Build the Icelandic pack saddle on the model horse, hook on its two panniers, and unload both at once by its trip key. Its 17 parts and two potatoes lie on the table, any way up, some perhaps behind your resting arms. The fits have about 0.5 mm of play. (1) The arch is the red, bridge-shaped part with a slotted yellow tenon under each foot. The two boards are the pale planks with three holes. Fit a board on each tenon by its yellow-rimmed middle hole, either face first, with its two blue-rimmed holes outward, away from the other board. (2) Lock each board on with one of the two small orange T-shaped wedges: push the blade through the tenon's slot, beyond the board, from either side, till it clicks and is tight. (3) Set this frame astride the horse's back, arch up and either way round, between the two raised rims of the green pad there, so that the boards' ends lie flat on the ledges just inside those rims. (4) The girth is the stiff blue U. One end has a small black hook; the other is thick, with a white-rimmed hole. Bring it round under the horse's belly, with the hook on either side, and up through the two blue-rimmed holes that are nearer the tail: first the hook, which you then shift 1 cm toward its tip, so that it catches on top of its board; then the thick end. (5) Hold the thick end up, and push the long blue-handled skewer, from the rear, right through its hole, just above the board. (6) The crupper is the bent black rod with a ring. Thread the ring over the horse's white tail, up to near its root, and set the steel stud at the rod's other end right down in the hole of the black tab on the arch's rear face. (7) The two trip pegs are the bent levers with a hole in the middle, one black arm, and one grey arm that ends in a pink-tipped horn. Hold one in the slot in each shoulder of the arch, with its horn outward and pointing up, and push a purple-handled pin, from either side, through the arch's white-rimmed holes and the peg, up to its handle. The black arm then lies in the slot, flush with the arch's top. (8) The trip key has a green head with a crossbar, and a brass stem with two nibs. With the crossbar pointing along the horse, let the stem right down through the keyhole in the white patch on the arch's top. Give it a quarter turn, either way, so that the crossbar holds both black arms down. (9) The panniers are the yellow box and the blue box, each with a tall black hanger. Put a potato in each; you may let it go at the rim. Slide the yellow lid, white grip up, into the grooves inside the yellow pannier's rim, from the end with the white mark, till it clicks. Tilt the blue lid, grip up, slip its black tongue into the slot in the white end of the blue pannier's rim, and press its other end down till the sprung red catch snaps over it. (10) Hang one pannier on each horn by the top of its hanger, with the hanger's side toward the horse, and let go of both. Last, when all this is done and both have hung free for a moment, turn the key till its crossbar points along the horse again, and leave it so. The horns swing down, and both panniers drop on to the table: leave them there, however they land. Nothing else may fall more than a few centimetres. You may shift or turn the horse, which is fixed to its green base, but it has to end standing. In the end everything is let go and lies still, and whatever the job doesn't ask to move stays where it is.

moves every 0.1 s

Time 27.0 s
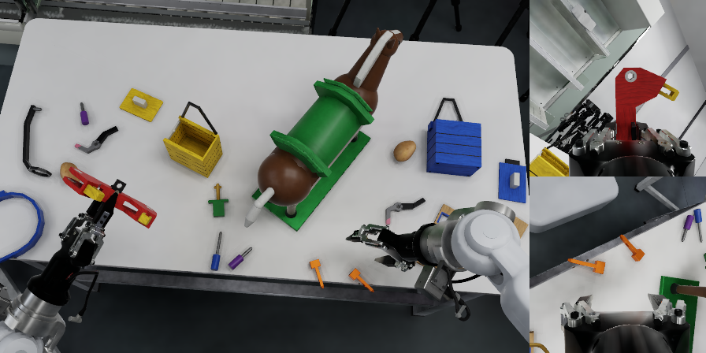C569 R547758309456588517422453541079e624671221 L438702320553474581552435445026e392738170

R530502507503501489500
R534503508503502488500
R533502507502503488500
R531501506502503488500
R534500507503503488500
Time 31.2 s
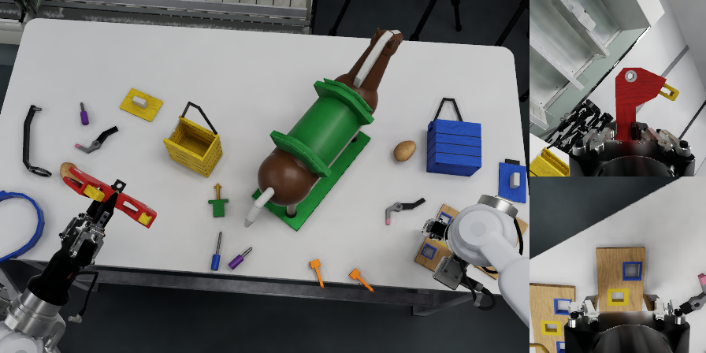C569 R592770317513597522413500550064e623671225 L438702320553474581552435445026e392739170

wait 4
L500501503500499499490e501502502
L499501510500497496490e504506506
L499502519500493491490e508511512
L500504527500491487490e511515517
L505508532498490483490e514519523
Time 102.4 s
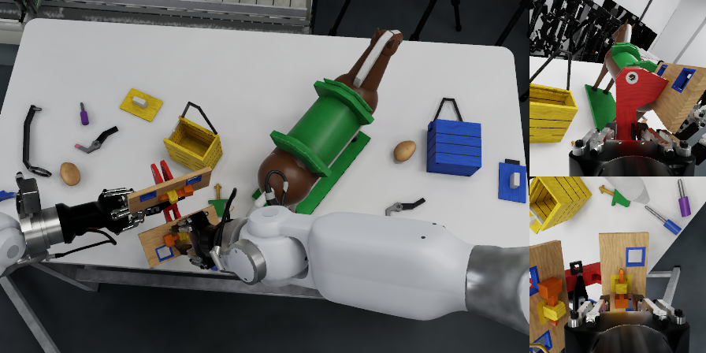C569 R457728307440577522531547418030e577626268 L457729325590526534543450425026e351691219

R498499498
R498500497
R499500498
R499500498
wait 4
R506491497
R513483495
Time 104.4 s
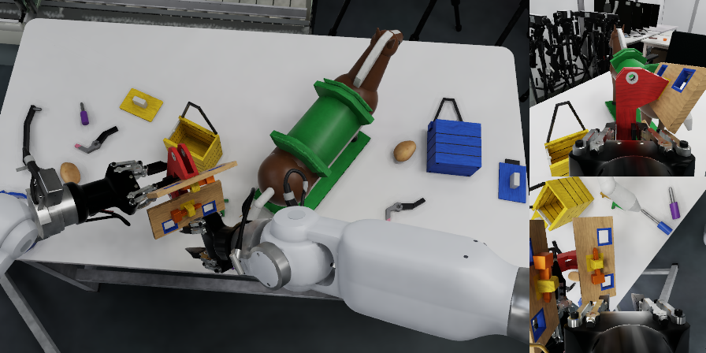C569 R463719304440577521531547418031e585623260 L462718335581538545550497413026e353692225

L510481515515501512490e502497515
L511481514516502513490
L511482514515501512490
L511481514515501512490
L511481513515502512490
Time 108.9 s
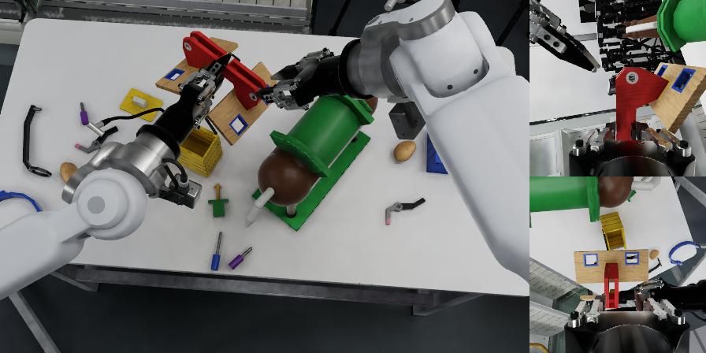C569 R497672352437572531441483421040e568600243 L483680369549519585480597489026e369684262

R500502509501501502500
R500501509
R499501509501501502500
R499500506
R500501502e495498500
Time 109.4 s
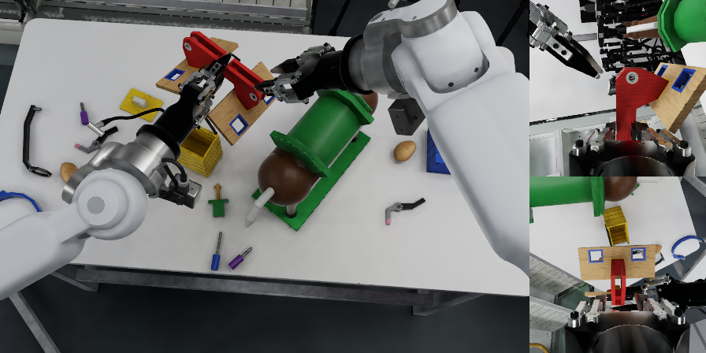C569 R497673355436569532441482421040e569601246 L483680369549519585481598489026e369685262

Re495498500
hold
hold
hold
R493507505
R487513508
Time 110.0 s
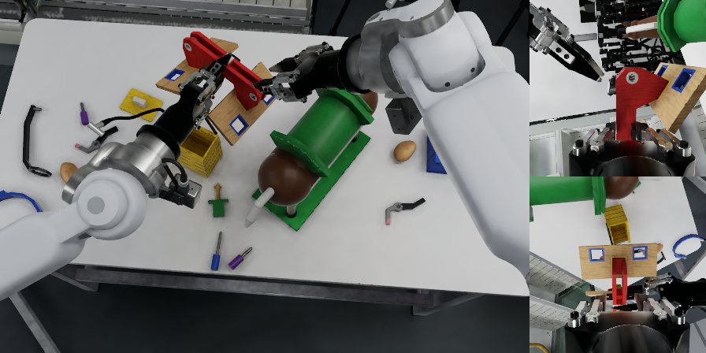C569 R496674356436569533441482421040e567601246 L483680369549519585481597489026e369685262

R486515507
R489511506
R491509505
R492508504
R493507504
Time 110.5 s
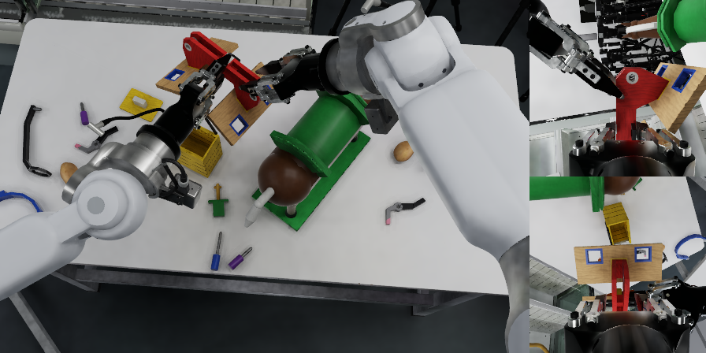C569 R491680358436570532441482421040e565603251 L483680369549519585481597489026e369685262

R494506504
R496503502e504505505
R496503502e505506505
R496503503
R495506503
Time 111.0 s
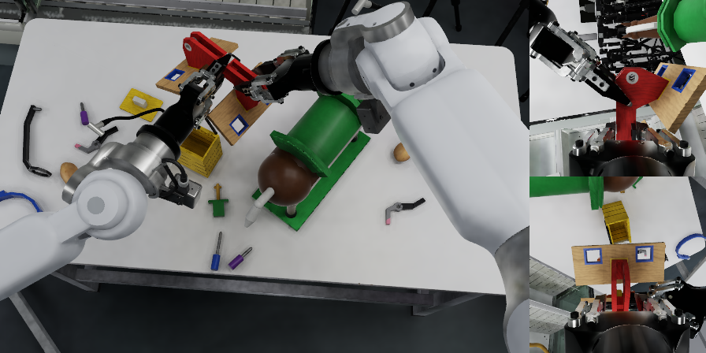C569 R489682359436569532441482421040e565604253 L483680369549519585481597489026e369685262

R497504502
R498501501499500500460
R499500501499500500460
R499500501500500500471
R499500501500500500477
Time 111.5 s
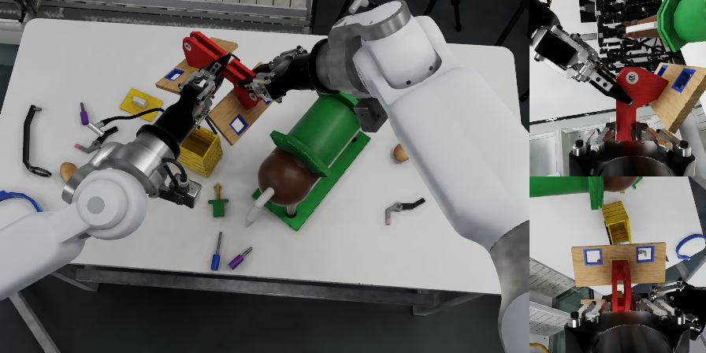C569 R489682360436570532441481422024e565605254 L483680369549519585481597489026e369685262

R499500501500500500477
R499500500500500500477
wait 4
L501500499500501500518
L501500499500501500518
L501500499500500500516
L500502500499500500505
L500502500
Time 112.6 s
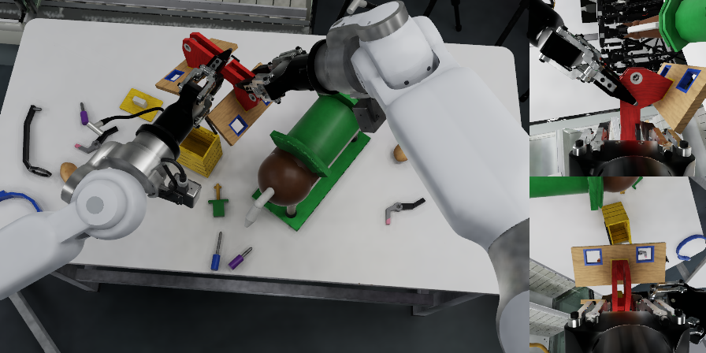C569 R489683360436570532441482422024e564605254 L483680369550519585481598490042e369685261

L500502500
hold
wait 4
L495499490
L489497480
L488494475
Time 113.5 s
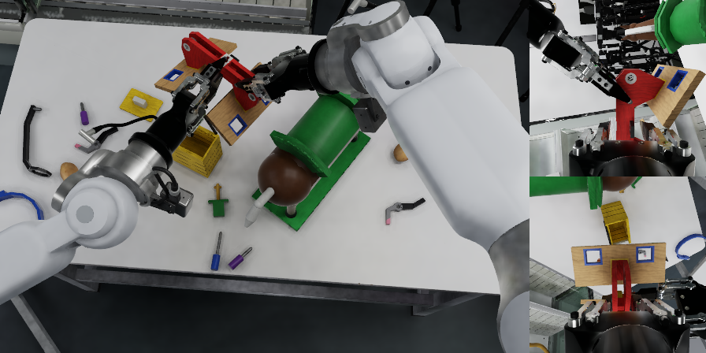C569 R488682360436570532441481422024e564605254 L480680364550520584480597488042e366684258

L488493475
R504506509503499493490 L492494486
R507510517505498486490 L497496496
R514511522504501483490 L499497500
R523510525504504483490e484502509 L498497501e501507500
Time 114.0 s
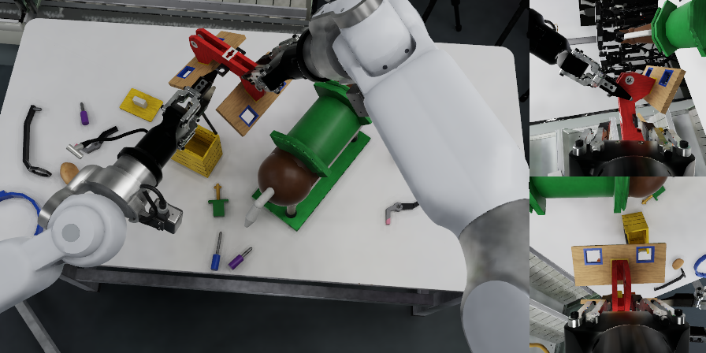C569 R493685366450579536439497421024e558604256 L478679359550520584480597489042e363683253

R532505519503506489490e502503503 L498497501e501508500
R533501508500506496490 L500498500
R536501504499507498490
R535503496500504500490
R535504488500502502490
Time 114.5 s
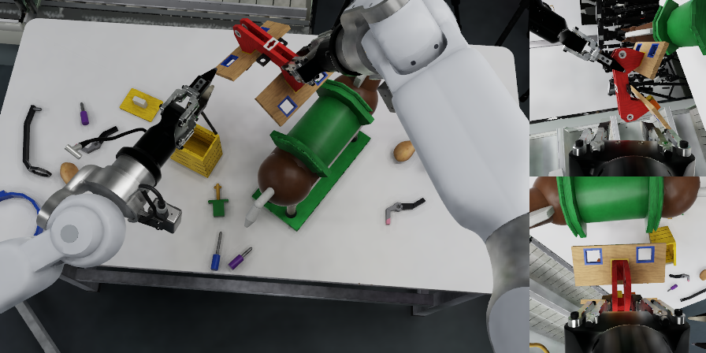C569 R509685369458581541432502427024e563604253 L477678359550519585481598489042e363685253

R535504485499502502490
R531506481500499502490
R529508478500497503490
R530510477500497503490 Le502508501
R527512476500495502490 Le502508501
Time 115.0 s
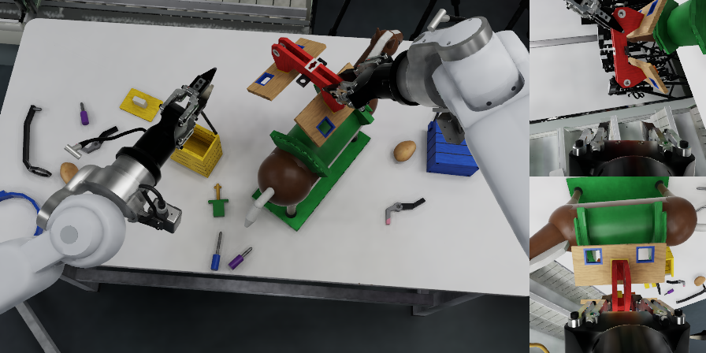C569 R525687359452578541434500424024e577604244 L477678359550519585481597489042e363686253

R524512475501494501490e521502483
R521512478501495501490
R513508485
R504513493
R500517497
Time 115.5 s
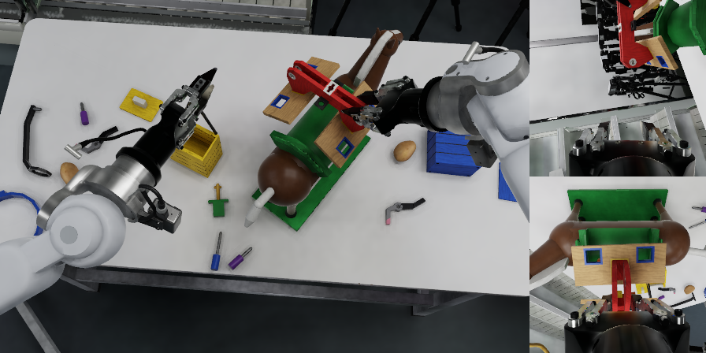C569 R531691353449576540439500421024e584605238 L477678359550519585481598489042e363687253

R501520498
R501514498 Le502508501
R501512498 Le503508501
R501512499
R501513498
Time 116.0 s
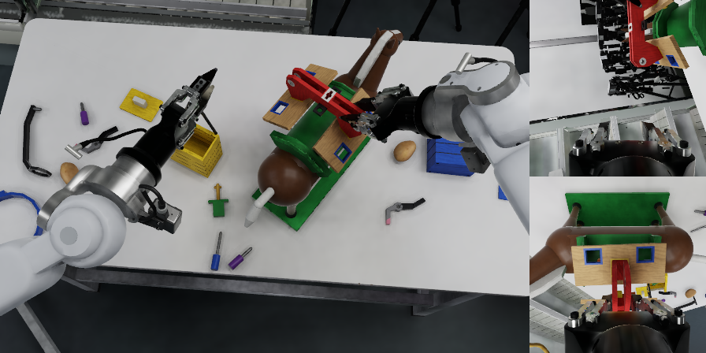C569 R531696353449576540439500421024e585607240 L477679359550519585481597489042e364689254

R501512498
R501512498
R501512498
R501510498
R501507498 Le502507501
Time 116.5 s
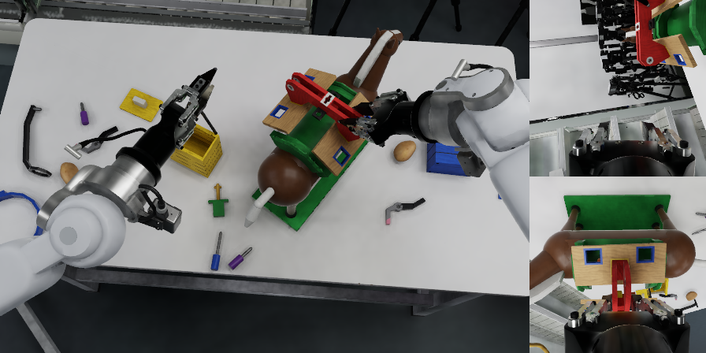C569 R531699353449576540439500421024e585607241 L477678359550519585481597489042e364689254

R501505498 Le502507501
R502504499
R502504499
R501503499
hold
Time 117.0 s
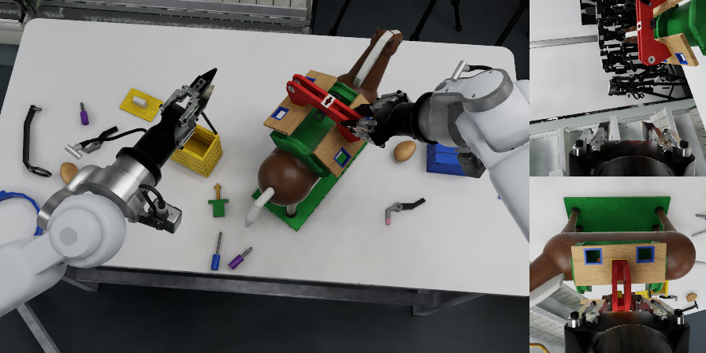C569 R531700352449576539439500421024e585608241 L477678359550519585481598489042e364690254

hold
hold
hold
R500504500
R501507500
R501506499
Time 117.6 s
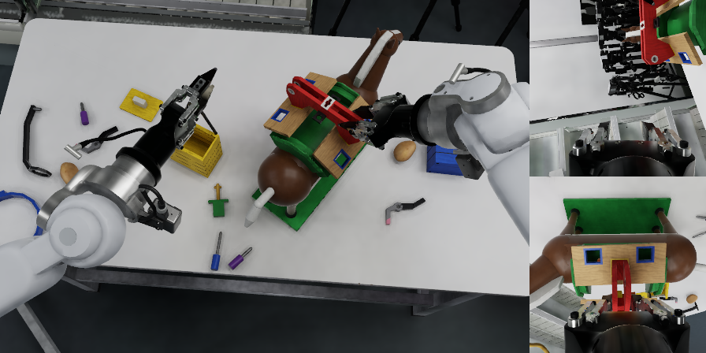C569 R532702352449577539439500421024e585608242 L477678359550519585481598489042e364691254

R500505499
R499505500
R500506500
R500505500
R500505500
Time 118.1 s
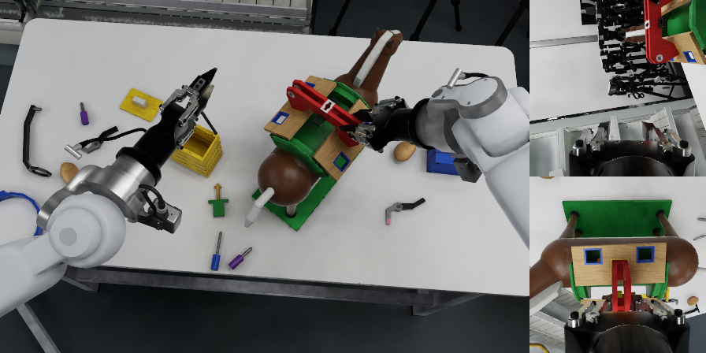C569 R532704352449577539439500421024e585609242 L477678359550519585481598489042e364691254

R500505500
R500503500
hold
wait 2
R500500500499500500518
R500500500499500500518
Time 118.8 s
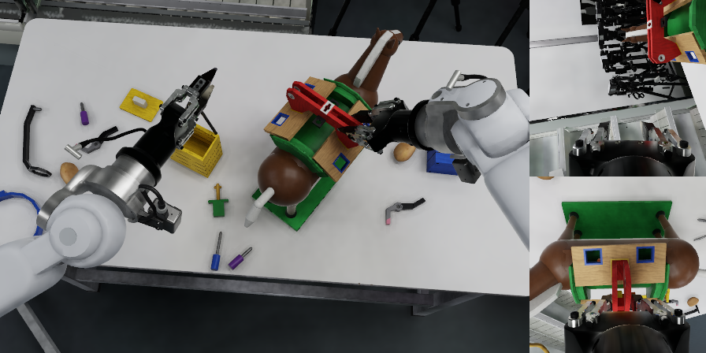C569 R532705352449577539439500421031e586609243 L477678359550519585481598489042e364691254

R500500500500500500516
R499500500500499500505
hold
hold
hold
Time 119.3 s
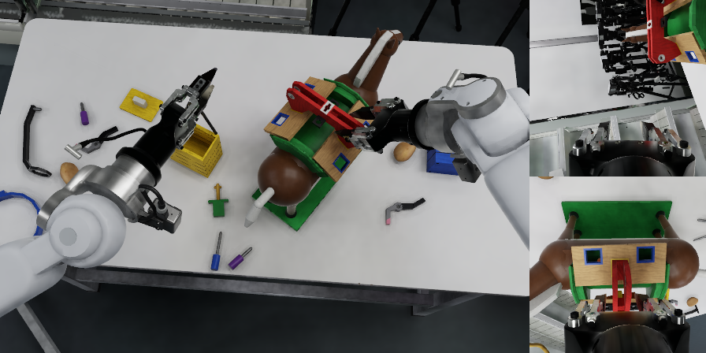C569 R532705352449577539439499421041e585609243 L477678359550519585481598489042e364690253

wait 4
L499507501499500502500e499498500
L494526501495501509500e496491497
L481552501489502518500e492481493
L459572500483502525500e488473487
L434586495479500530500e485469482
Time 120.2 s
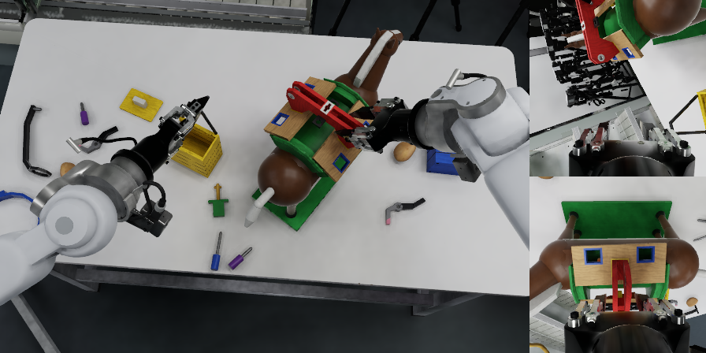C569 R532705352449577539439499420041e585609243 L468703357543549576452584474042e361683250

L408588488476498532500e485467477
L387584477474496533500e485469473
L372571466474494532500e486472470
L369555455474493529500e488477469
L376539450476492525500e490482470
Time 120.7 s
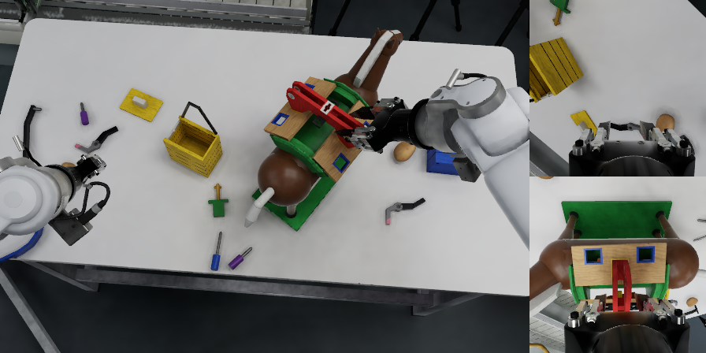C569 R532705352449577539439499420041e585609243 L409741341498590543421525444042e354670237

L394526451479493520500e492488474
L421516459484495515500e495493480
L452508475491496508500e497496487
L481502490497498503500e499498494
L495499498
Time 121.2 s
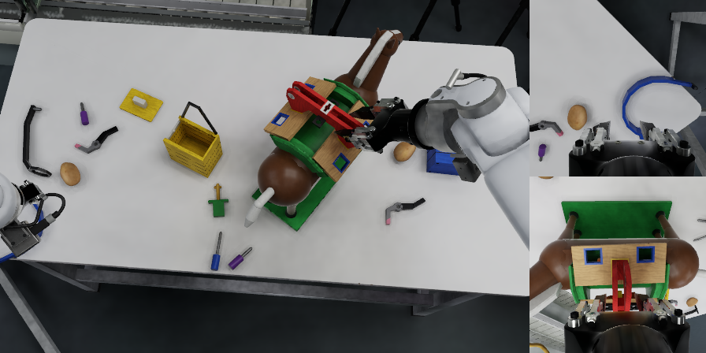C569 R532705352449577539439499420041e585609243 L381747328478594525423498437042e352666230

hold
hold
hold
L497510503500500500483
L495519505500500500483
L494522504499500500488
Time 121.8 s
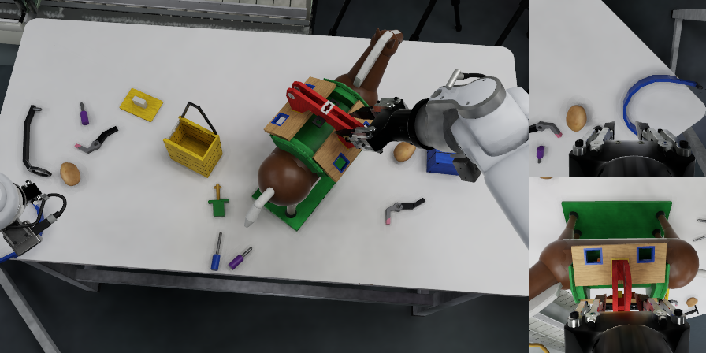C569 R532705352449577539439499420041e585609243 L380751329478594525422499437028e352667231

L496513502
L496510502
L497510503
L497511502
L497509502
